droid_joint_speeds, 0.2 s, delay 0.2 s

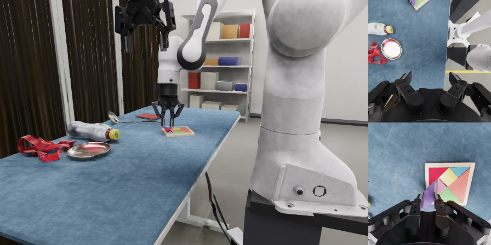R joints -7 16 26 -148 2 164 27, 420 -75 48, 0 13 -99, -83 -55 -7, 22. L joints -1 -40 1 -153 -1 112 46, 326 246 315, -2 -2 -100, -100 1 2, 85. Camera 41 762 284, 33 -91 -25, -94 -34 0

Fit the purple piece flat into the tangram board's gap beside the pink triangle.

[0.00, 0.00, 0.00, -0.01, 0.00, 0.00, 0.00, 1.00, 0.00, 0.00, 0.00, 0.00, 0.00, 0.00, 0.00, 0.00]
